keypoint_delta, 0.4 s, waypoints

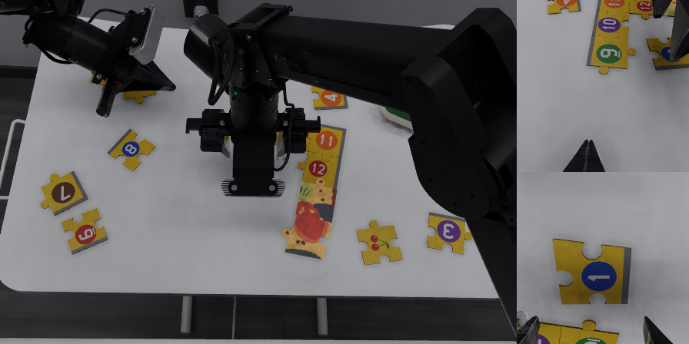R 5 669 343, 0 100 0, -100 0 1, 66. L -121 649 439, 81 57 -11, -14 0 -99, 0. Camera 711, 2 91 42, 100 -2 0

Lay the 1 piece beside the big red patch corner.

R500534499503500501494500501
